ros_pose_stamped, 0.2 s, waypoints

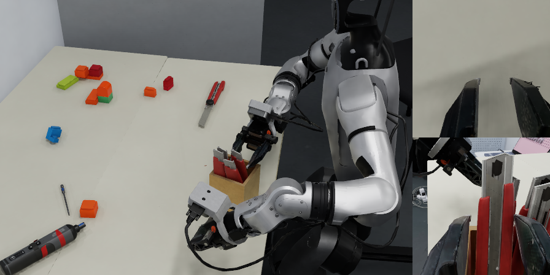R 205 145 133, 28 95 -13, 96 -28 5, 32. L 259 322 75, 71 -18 -69, -24 -97 1, 24. Camera 87 1010 819, 17 -79 -59, -98 -21 0
right_pose: {position: {x: 0.2052, y: 0.1447, z: 0.1326}, orientation: {x: -0.591, y: -0.466, z: -0.539, w: 0.378}}
right_gripper: {position: 0.0325}
left_pose: {position: {x: 0.2585, y: 0.3216, z: 0.0751}, orientation: {x: 0.911, y: -0.109, z: 0.393, w: 0.052}}
left_gripper: {position: 0.0235}

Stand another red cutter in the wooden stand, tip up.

right_pose: {position: {x: 0.2017, y: 0.1340, z: 0.1554}, orientation: {x: -0.586, y: -0.458, z: -0.548, w: 0.383}}
right_gripper: {position: 0.0312}
left_pose: {position: {x: 0.2586, y: 0.3215, z: 0.0751}, orientation: {x: 0.911, y: -0.109, z: 0.394, w: 0.052}}
left_gripper: {position: 0.0241}
